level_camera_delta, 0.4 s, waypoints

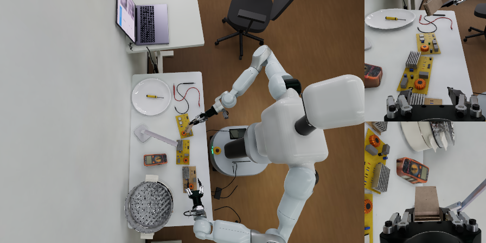R 62 1244 275, -82 36 -44, -38 -92 -4, 43. L 72 1291 -91, -11 58 81, 99 0 14, 61. Camera 1452, 0 97 23, 100 0 0

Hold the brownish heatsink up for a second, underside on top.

R501514453544472542489 L500500500500500500501
